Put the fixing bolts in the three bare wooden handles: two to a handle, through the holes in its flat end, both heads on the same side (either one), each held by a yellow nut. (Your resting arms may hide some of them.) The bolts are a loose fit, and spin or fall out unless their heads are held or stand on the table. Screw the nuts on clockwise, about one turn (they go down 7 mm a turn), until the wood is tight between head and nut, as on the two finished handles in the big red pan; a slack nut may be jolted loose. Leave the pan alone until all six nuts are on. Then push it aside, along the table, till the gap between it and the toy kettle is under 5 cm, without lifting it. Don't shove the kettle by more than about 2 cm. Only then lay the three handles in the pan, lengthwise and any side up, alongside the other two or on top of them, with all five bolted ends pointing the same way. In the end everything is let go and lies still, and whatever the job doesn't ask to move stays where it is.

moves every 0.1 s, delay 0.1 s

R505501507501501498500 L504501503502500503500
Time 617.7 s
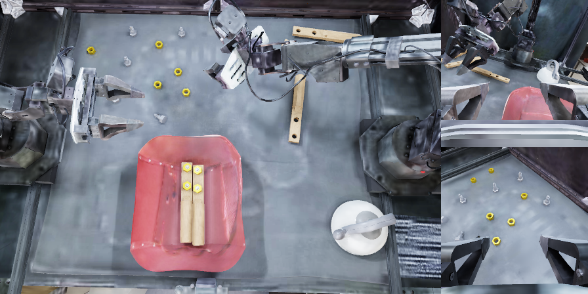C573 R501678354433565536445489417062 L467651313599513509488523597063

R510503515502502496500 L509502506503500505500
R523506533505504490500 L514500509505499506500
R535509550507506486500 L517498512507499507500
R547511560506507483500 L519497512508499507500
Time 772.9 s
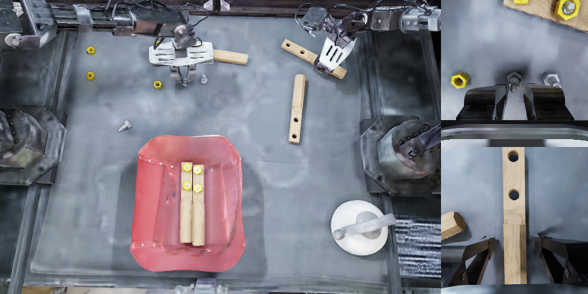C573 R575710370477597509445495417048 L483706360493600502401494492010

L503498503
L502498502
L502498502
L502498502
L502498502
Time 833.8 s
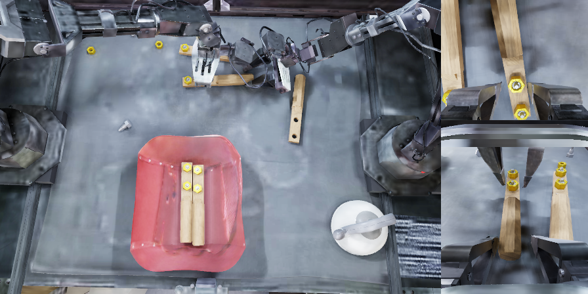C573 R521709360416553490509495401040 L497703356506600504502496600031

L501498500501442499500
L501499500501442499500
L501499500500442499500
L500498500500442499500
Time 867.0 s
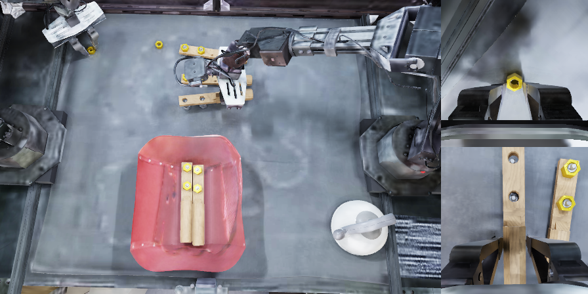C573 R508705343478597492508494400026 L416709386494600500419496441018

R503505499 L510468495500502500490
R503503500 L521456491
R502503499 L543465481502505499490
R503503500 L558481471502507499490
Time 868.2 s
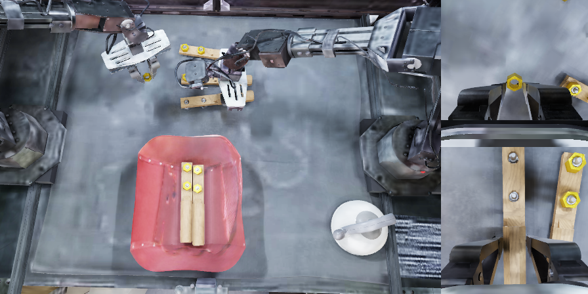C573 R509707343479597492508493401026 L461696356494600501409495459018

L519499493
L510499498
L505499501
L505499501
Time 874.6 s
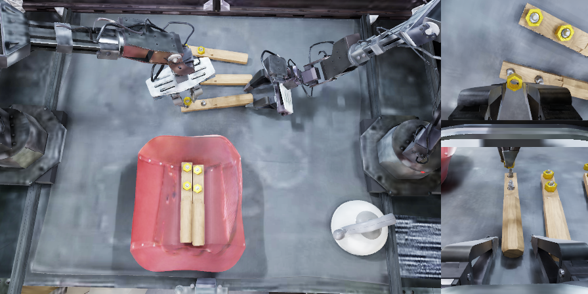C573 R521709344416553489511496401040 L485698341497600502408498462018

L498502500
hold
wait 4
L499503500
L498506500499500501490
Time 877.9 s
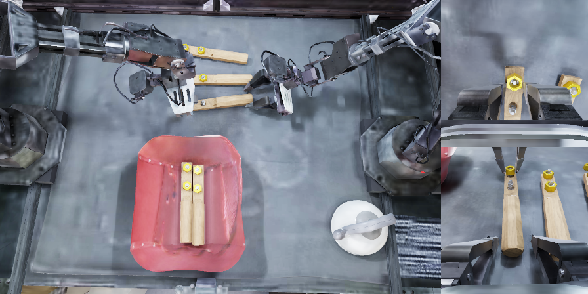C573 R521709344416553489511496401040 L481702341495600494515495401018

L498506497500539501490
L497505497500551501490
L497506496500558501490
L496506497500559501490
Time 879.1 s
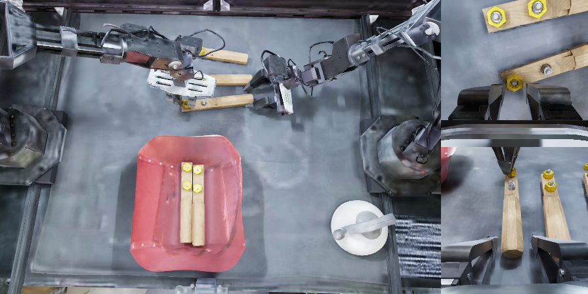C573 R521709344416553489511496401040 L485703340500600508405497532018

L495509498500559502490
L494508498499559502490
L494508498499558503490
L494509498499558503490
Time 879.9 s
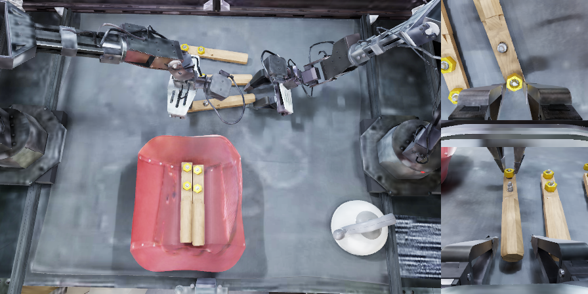C573 R521709344416553489511496401040 L485703336511599503529494596018

L495509499499558503490
L495509499499558503490
L495509500499558503490
L495510501500558503490
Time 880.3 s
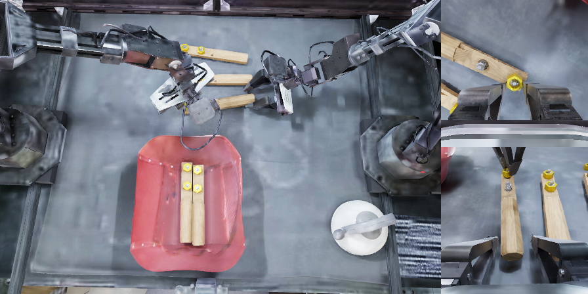C573 R521709344416553489511496401040 L483703335511599497587492549018

L496510502500558503490
L496510503500558503490
L496510502500558503490
L496510501500559503490
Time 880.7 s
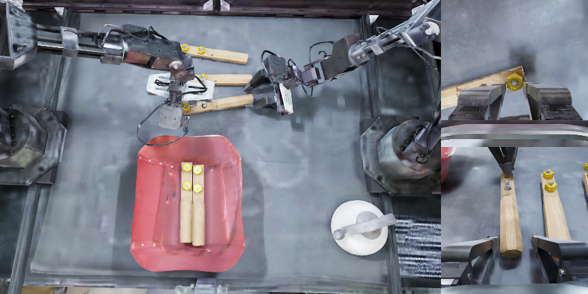C573 R521709344416553489511496401040 L481703336506600492597492475018

L496510502500558503490
L496510501500559503490
L496510501500547503490
L496510501500535502490
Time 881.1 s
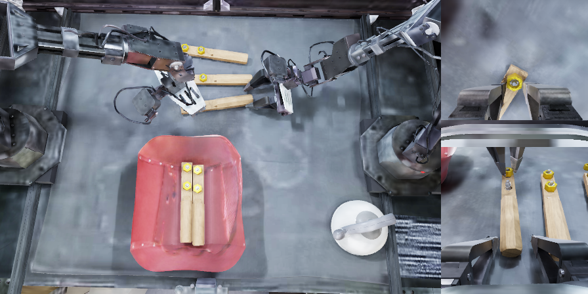C573 R521709344416553489511496401040 L481703339500600492554494416018

L496510501499519502490
L496510501499508503490
L496510501499502503490
L495510500
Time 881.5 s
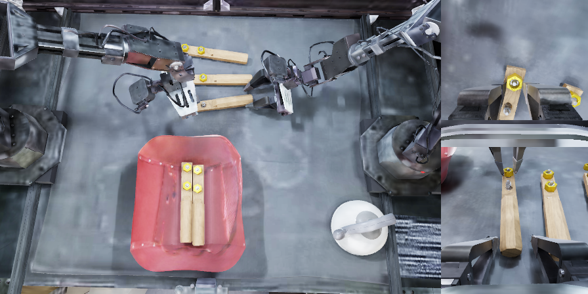C573 R521709344416553489511496401040 L481703339498600493533494406018

L495510500
L495510500
L495510500
L495510500
L495510500
L495510500
L495510500
L495510500
L495510500
L496506500499499503490
L497503500499498503490
L498500501499498502490
L499497501499498502490
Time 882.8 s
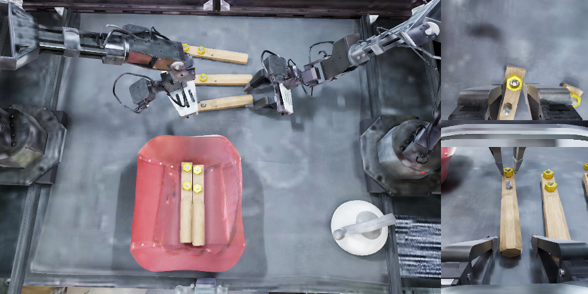C573 R521709344416553489511496401040 L481703339497600493534494406018

L499498501
L501498501
L502499501500499500515
L502498501500499500515
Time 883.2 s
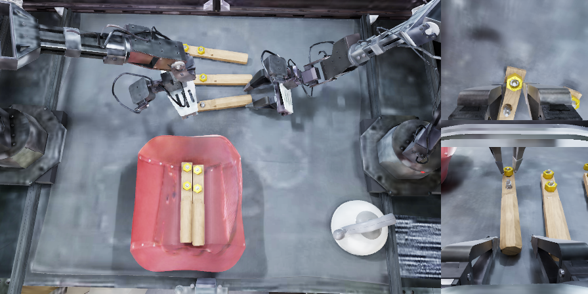C573 R521709344416553489511496401040 L480703339495600493535495406019

L502498501500499500512
L503498501
L502498501
L501499500
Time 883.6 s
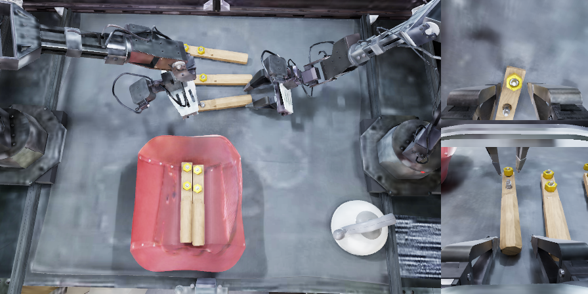C573 R521709344416553489511496401040 L480703339495600493535495407031

L501498501
L501498501
hold
L500500500500489499500
L500499500500479499500
L499499500500462500500
L499499500500450500500
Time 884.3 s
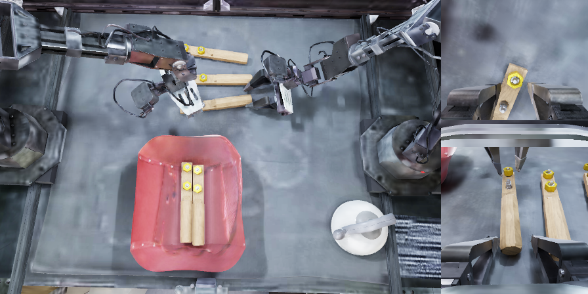C573 R521709344416553489511496401040 L481703339497600492553495415031

L499498500500444500500
L500498500500443499500
L500498500500442499500
L500497500500442499500
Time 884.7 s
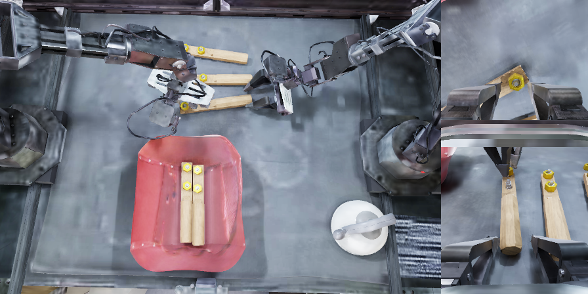C573 R521709344416553489511496401040 L480703337502600492595496471031

L500497500500442499500
L501497500500443499500
L501497500500442498500
L501496500500442498500
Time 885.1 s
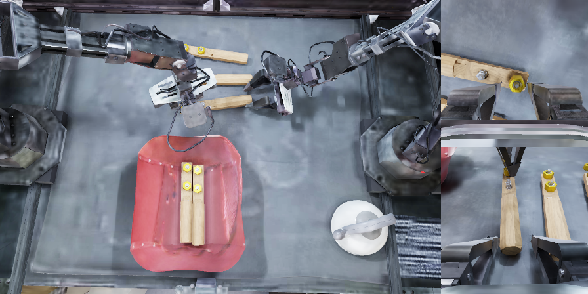C573 R521709344416553489511496401040 L482703335506600496590496544031

L501496501500442498500
L500496500500442499500
L500497500501443499500
L500497501501443499500
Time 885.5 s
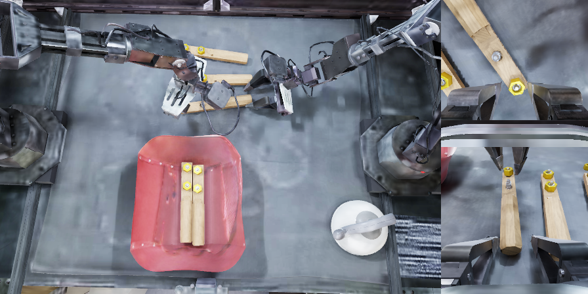C573 R521709344416553489511496401040 L484703336507600501534496594031

L500497501501443499500
L500497501501443499500
L500497500501443499500
L499497501501443499500
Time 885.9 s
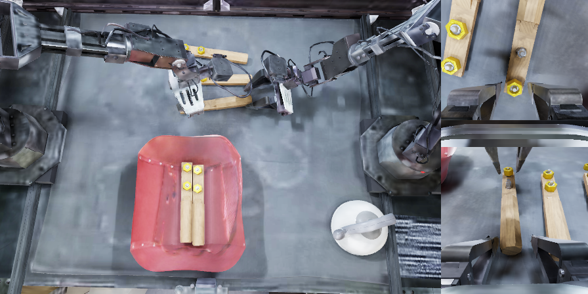C573 R521709344416553489511496401040 L486703337503600506460496591031

L499497501501443499500
L499497500501443499500
L498497500501455499500
L498498499501466500500
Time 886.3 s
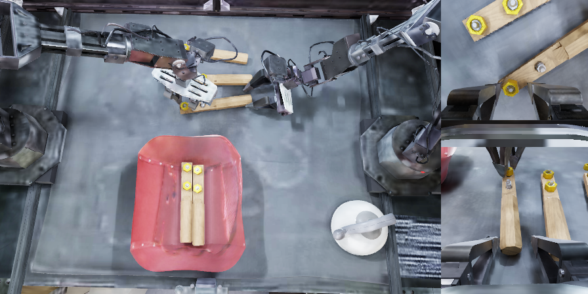C573 R521709344416553489511496401040 L486703340498600507409496540031

L498496500501482500500
L498496500501494500500
L499496500
L500496500
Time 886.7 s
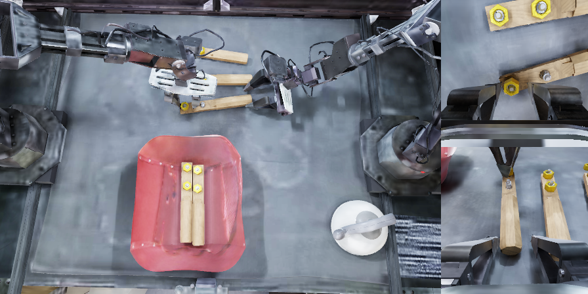C573 R521709344416553489511496401040 L485703340496600506402495518031

L500496499
L500497500
L500497499
L499498499
hold
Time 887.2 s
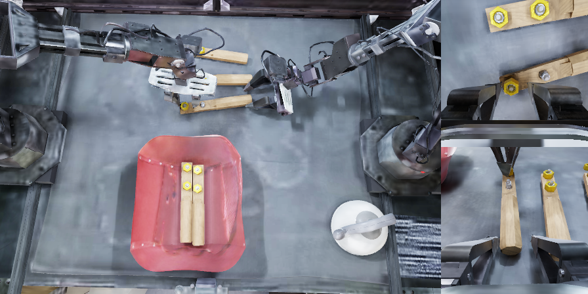C573 R521709344416553489511496401040 L485702341496600507402495518031

hold
hold
hold
L500501499500490500500
L499501499500480500500
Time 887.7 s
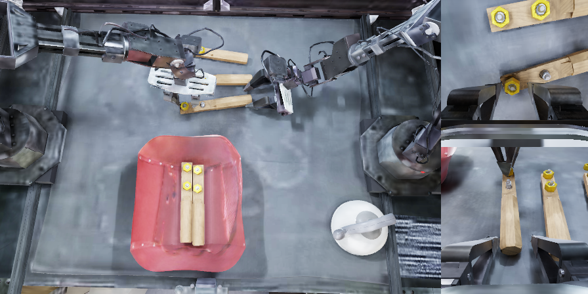C573 R521709344416553489511496401040 L485702341496600507401495517031

L499501498500463500500
L498500499500450500500
L498500498500444500500
L498500498500444500500
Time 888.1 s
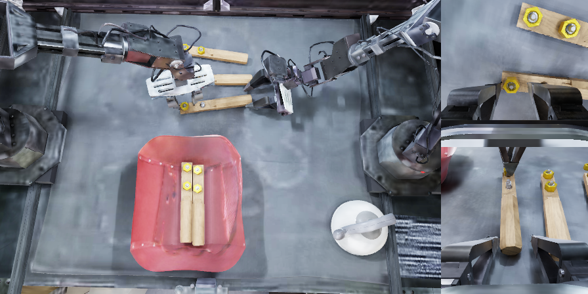C573 R521709344416553489511496401040 L484702341494600504406496466031

L497501498500455500500
L497501498500466501500
L498501498499482501500
L499501499499493501500
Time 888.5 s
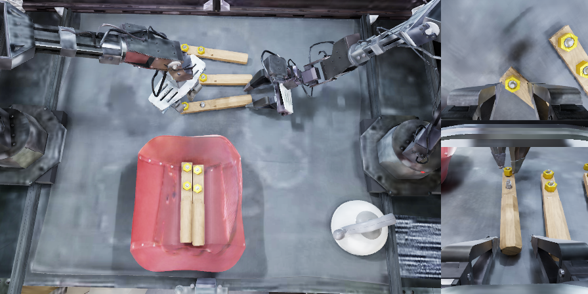C573 R521709344416553489511496401040 L482702341493600501437496423031

L499501499499499501469
L500501499500500501469
L500501499500500500482
L500501499500500500483
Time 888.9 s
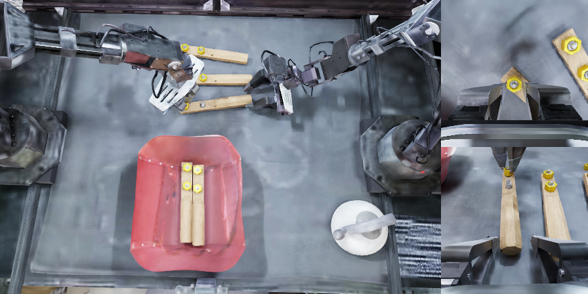C573 R521709344416553489511496401040 L481702341493600500439495421018

L500501500500500500483
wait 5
L500502499500511501490
L499502500500522501490
L499503500500540500490
L500505500500552500490
L499506501500559501490
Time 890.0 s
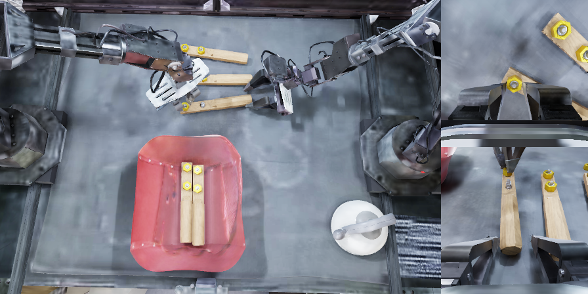C573 R521709344416553489511496401040 L483702340493600503415496447018

L499506501500560501490
L497507501500560501490
L497508500500560501490
L497509500500559501490
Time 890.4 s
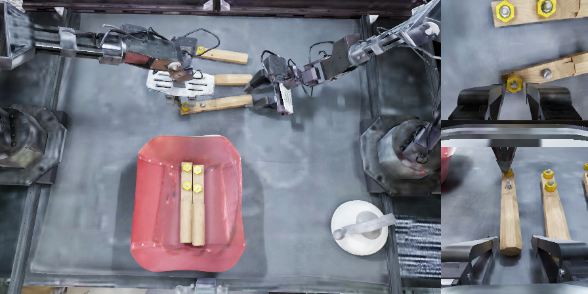C573 R521709344416553489511496401040 L485702339498600507402497522018

L496510500500559501490
L496510500500560501490
L497510500500560501490
L497510500500559502490
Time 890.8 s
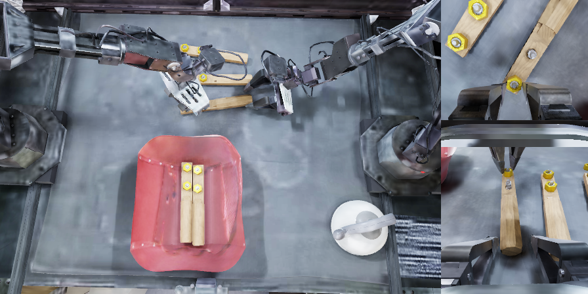C573 R521709344416553489511496401040 L485703337505600508447496584018

L496509500500559502490
L496509500500560502490
L497509500499560502490
L497509500499560502490
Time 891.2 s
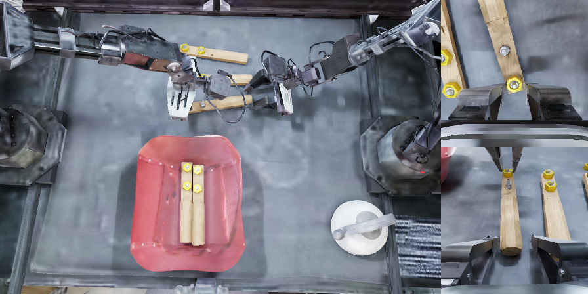C573 R521709344416553489511496401040 L484703335510599504522494597018

L496509499499559503490
L496509499499558503490
L496509499500559503490
L496509499500560502490
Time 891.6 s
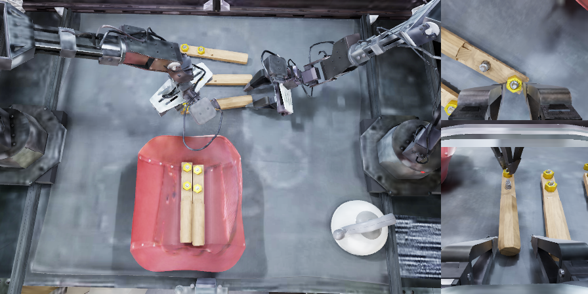C573 R521709344416553489511496401040 L482703335510599497584493554018

L496509499499560503490
L496509499499549503490
L496508498499538503490
L496508499499521503490
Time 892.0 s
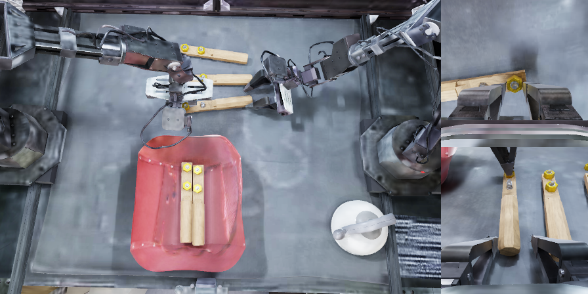C573 R521709344416553488511496401040 L480703336507600493598492484018

L496508499499509503490
L496508498499503502490
L496509498499503502490
L496508498499502502490
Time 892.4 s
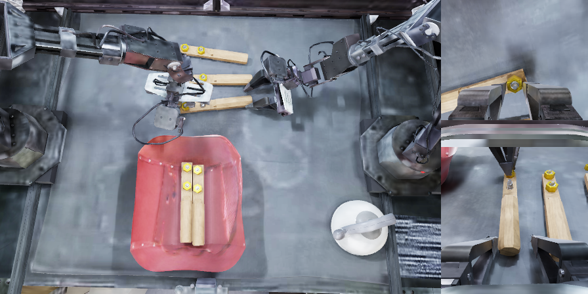C573 R521709344416553488511496401040 L480703336506600493597493478018

L496508498499502503490
L496508498
L496508498
L496508498
L496508498
L496508498
L496508498
L496508498
L496508499
L496508498499512502490
L496507498499523502490
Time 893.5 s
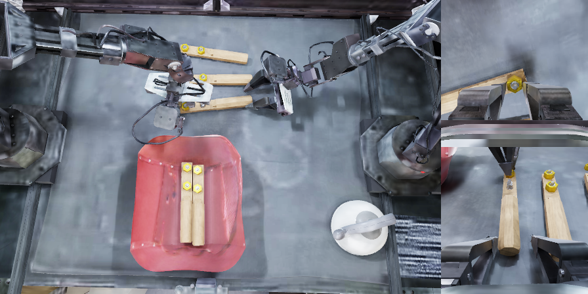C573 R521709344416553488511496401040 L480703336506600493597493475018

L496507498499529502490
L496507499500530502490
L496507499500519502490
L497507499500508502490
